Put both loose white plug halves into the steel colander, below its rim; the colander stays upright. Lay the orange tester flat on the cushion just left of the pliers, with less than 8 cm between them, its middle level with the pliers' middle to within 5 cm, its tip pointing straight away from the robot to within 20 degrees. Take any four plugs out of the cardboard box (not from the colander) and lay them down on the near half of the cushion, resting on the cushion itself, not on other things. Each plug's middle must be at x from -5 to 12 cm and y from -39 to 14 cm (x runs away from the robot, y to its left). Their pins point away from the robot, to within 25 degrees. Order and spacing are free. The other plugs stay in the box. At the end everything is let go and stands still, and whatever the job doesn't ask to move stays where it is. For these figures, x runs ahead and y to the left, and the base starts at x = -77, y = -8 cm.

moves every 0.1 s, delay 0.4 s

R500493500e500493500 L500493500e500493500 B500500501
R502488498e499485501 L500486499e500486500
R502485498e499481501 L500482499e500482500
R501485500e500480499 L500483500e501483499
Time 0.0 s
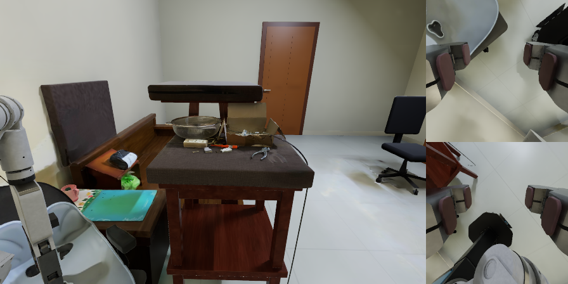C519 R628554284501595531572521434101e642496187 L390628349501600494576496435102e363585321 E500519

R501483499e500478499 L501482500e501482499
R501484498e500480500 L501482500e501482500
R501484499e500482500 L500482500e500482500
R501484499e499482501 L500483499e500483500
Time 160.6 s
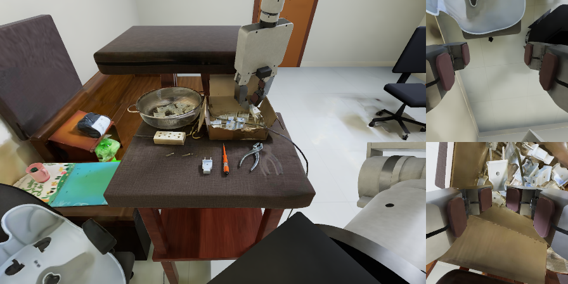C540 R535596419497598521409506460023e596482340 L345625267504600496599495488102e338584229 E465540

R497470489
R483475475
R471486462
R466501456
R463512455
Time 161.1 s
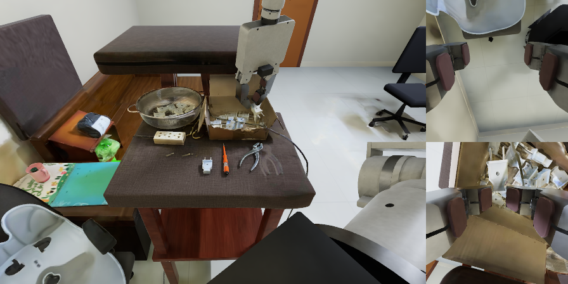C540 R536590416498598520409507460023e595480338 L345625267504600496599495488102e338584229 E465540

R467513460500489497500e478491483
R472510467500479495500e480495489
R477508473500469494500
R481508476499460492500
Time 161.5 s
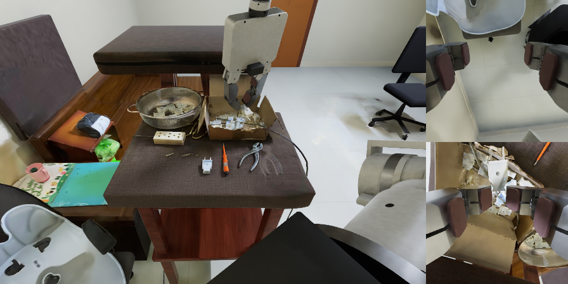C540 R521590399498598520409506460024e590476331 L345625267504600496599495488102e338584229 E465540

R480508476498458492500
R479509476499458492500
R479509475499458492500e487504509
R479509475499458493500e486504508
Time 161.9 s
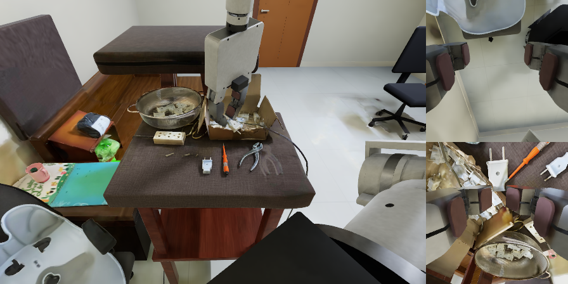C540 R510593388498598519432513428024e584475329 L345625267504600496599495488102e338584229 E465540

R479509475499458494500
R479509474498458493500
R479509474498458493500
R478510474499458494500e482503503
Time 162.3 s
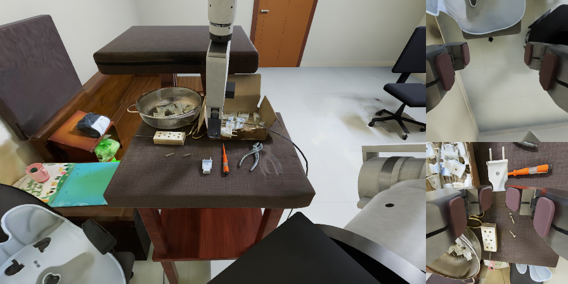C540 R500597376498599516500516401024e579478336 L345625267504600496599495488102e338584229 E465540

R478509474499458495500e482501497
R479508475499458495500
R481510476498459495500
R483512478498460496500e483503499
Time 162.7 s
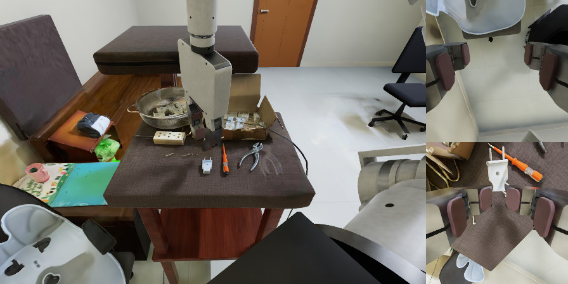C540 R492600367498599514556513418024e574481341 L345625267504600496599495488102e338584229 E465540

R487517484499474498500e485496488
R492520491500489499500
R497520495500495499500
R500519498e492498492
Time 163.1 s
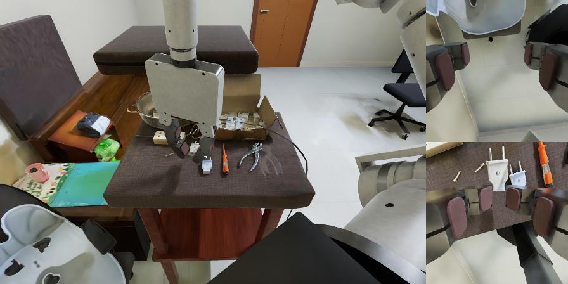C540 R482605355497599510598505479024e566484343 L345625267504600496599495488102e338584229 E465540

R500513499e494495489
R501507501
R501503500
R501502500
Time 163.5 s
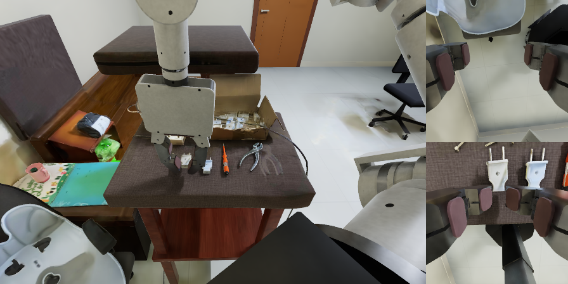C540 R479614352497599509599504489024e562483341 L345625267504600496599495488102e338584229 E465540

R500501500500500500523
R500500500500500500523e498498495
R500500500500500500506e498498495
hold
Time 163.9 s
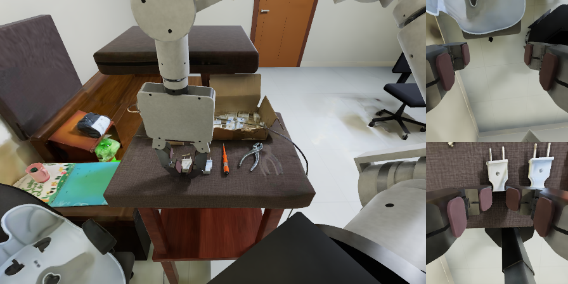C540 R479616352497599510599504489024e561483339 L345625267504600496599495488102e338584229 E465540

hold
hold
hold
hold
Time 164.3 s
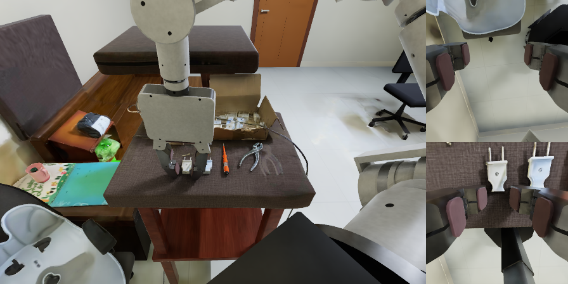C540 R480616352497599510599504489043e560482338 L345625267504600496599495488102e338584229 E465540

hold
hold
hold
hold
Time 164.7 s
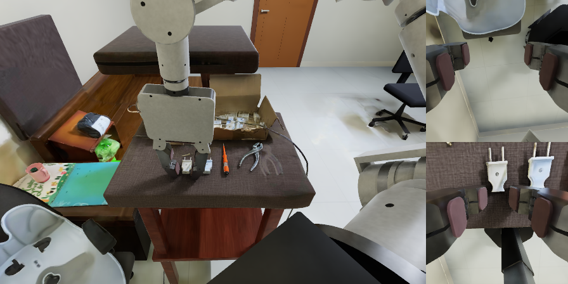C540 R480616352497599510599504489045e560482338 L345625267504600496599495488102e338584229 E465540

hold
hold
hold
hold
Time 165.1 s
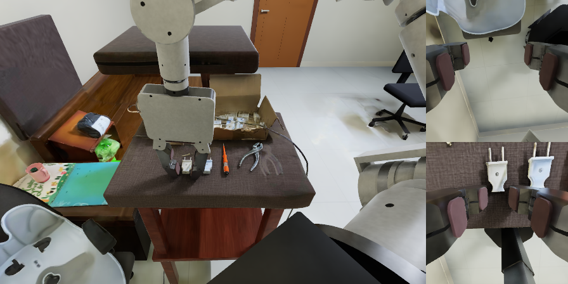C540 R480616352497599510599504489047e560482338 L345625267504600496599495488102e338584229 E465540

hold
hold
hold
hold
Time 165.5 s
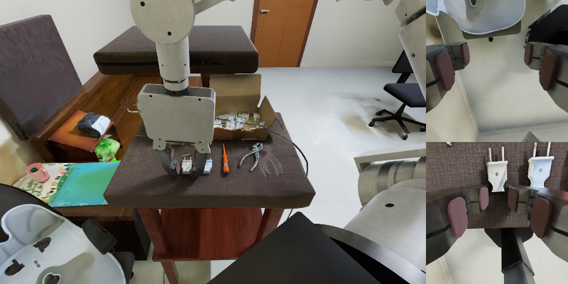C540 R480616352497599510599504489047e560482338 L345625267504600496599495488102e338584229 E465540

hold
hold
hold
hold
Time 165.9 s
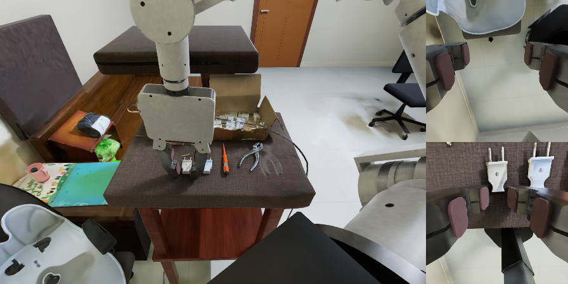C540 R480616352497599510599504489043e560482338 L345625267504600496599495488102e338584229 E465540

hold
R499499500500500500505
hold
hold
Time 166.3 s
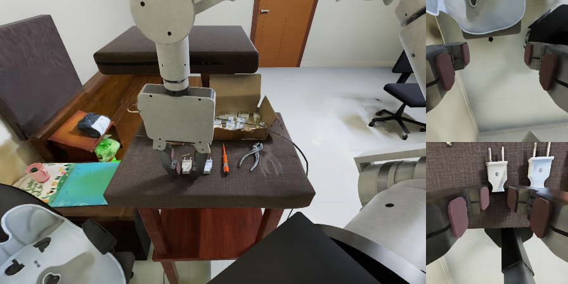C540 R480616352497599510599504489043e560482338 L345625267504600496599495488102e338584229 E465540

hold
R500500500500500500505
hold
hold
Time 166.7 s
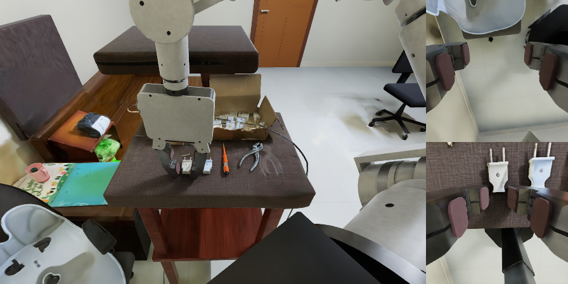C540 R479616352497599510599504489043e560482338 L345625267504600496599495488102e338584229 E465540

hold
R500500500500500500505
hold
hold
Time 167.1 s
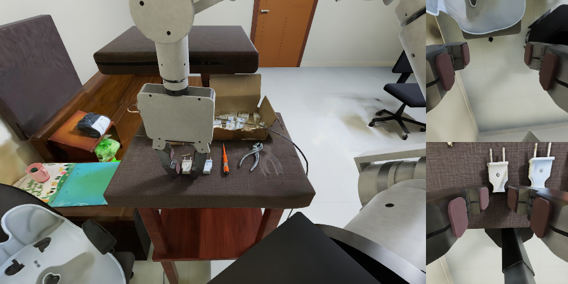C540 R479616352497599510599504489042e560482338 L345625267504600496599495488102e338584229 E465540

hold
hold
hold
hold
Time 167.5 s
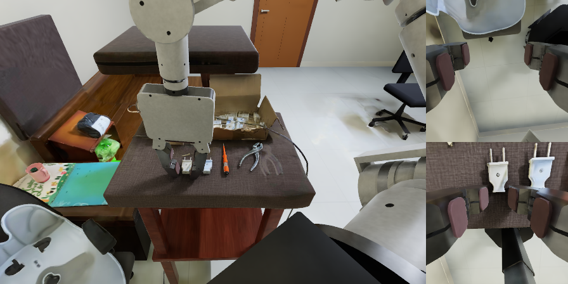C540 R479616352497599510599504489042e560482338 L345625267504600496599495488102e338584229 E465540

hold
hold
R500499500500500500505
hold
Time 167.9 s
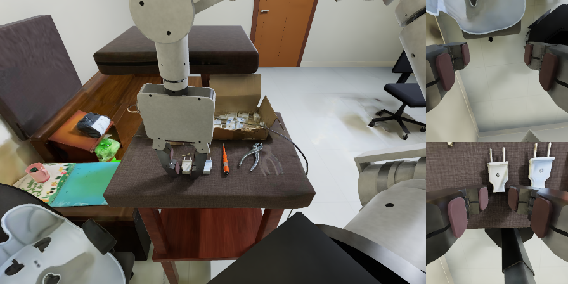C540 R479616352497599510599504489044e560482338 L345625267504600496599495488102e338584229 E465540

hold
hold
R500500500500500500505
hold
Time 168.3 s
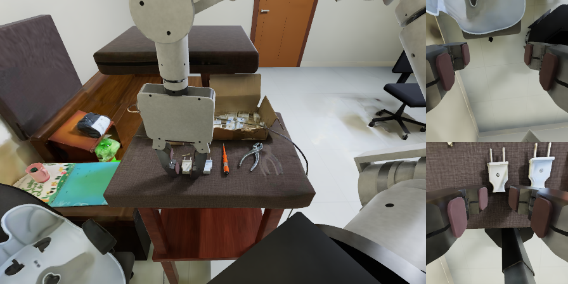C540 R479616352497599510599504489043e560482338 L345625267504600496599495488102e338584229 E465540

hold
hold
hold
hold
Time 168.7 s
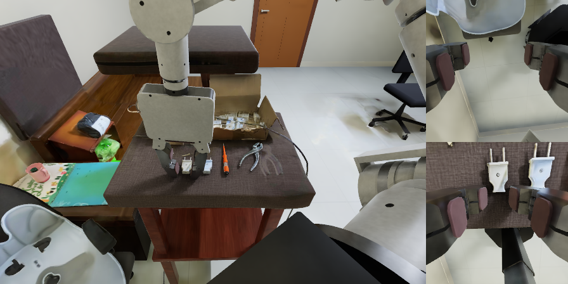C540 R479616352497599510599504489044e560482338 L345625267504600496599495488102e338584229 E465540

hold
hold
hold
hold
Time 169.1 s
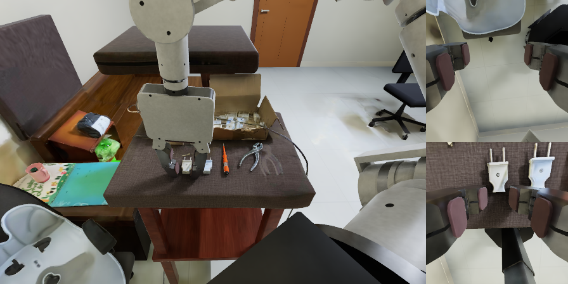C540 R479616352497599510599504489046e560482338 L345625267504600496599495488102e338584229 E465540

hold
hold
hold
R500499500500500500505
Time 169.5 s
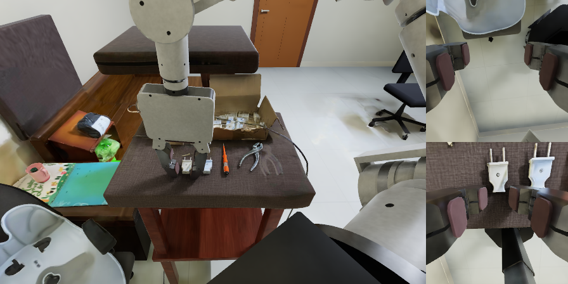C540 R479616352497599510599504489047e560482338 L345625267504600496599495488102e338584229 E465540

hold
hold
hold
hold
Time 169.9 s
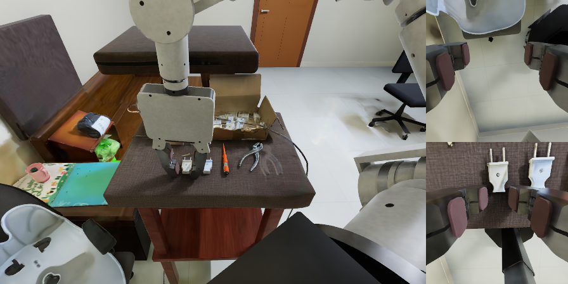C540 R479616352497599510599504489048e560482338 L345625267504600496599495488102e338584229 E465540

hold
hold
hold
hold
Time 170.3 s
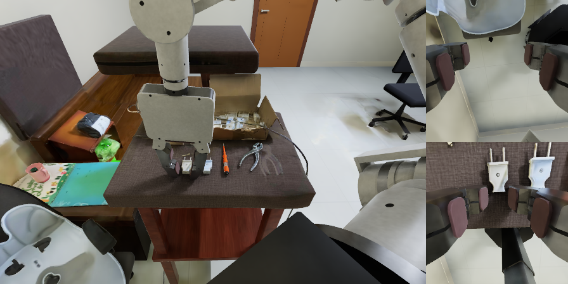C540 R479616352497599510599504489048e560482338 L345625267504600496599495488102e338584229 E465540

hold
hold
hold
hold
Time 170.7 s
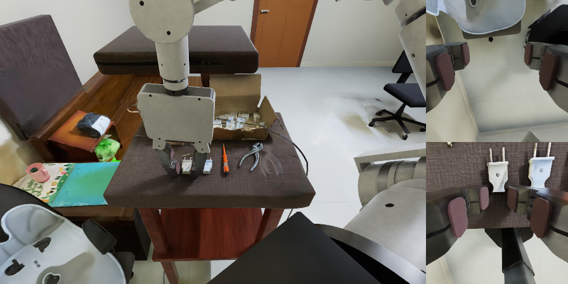C540 R479616352497599510599504489047e560482338 L345625267504600496599495488102e338584229 E465540

R500500500500500500505
hold
hold
hold
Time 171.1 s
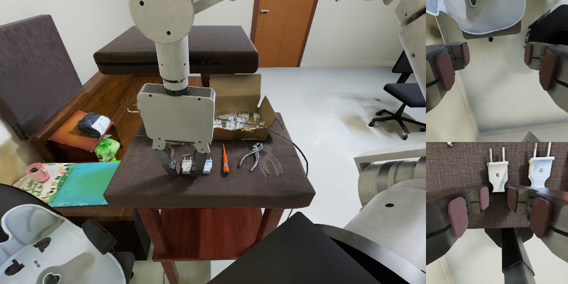C540 R479616352497599510599504489046e560482338 L345625267504600496599495488102e338584229 E465540

hold
hold
hold
hold
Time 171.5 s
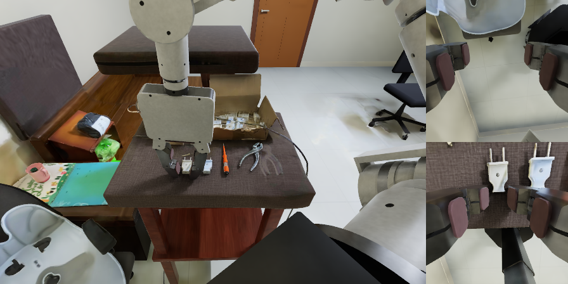C540 R479616352497599510599504489044e560482338 L345625267504600496599495488102e338584229 E465540

hold
hold
hold
hold
